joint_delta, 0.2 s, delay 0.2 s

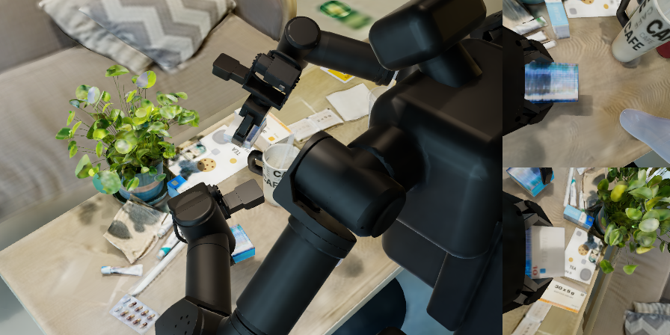R joints -48 -15 43 -79 -104 73 -69, 492 -33 149, 32 13 -94, 38 -93 0, 92. L joints -6 46 -35 -112 -35 20 -73, 333 184 43, 3 -28 -96, -96 27 -11, 79. Camera -334 710 1164, 51 -47 -71, -68 -73 0

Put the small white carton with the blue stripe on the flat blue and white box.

R465503588482488488545494 L464460448536468475493494
